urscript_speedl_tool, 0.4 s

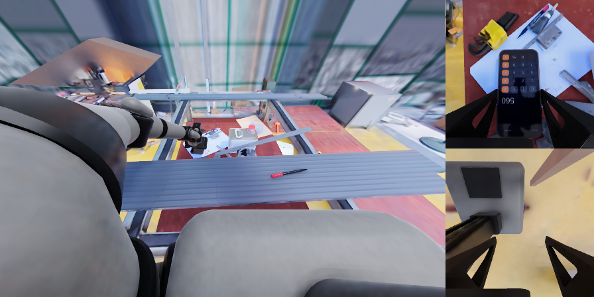R 275 900 -69, 0 100 6, 100 0 1, 89. L -145 536 549, 5 83 55, 100 1 -9, 78. Base. Camera 585, 0 72 70, 100 -1 0

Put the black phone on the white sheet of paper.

speedl(in_tool([0.000, 0.000, 0.000, 0.00, 0.00, 0.00]), a=5) # right
rq_move(3) # right
speedl(in_tool([-0.007, -0.011, 0.010, 0.02, -0.01, -0.02]), a=5) # left
rq_move(147) # left
set_base([0.000, 0.000, 0.000])
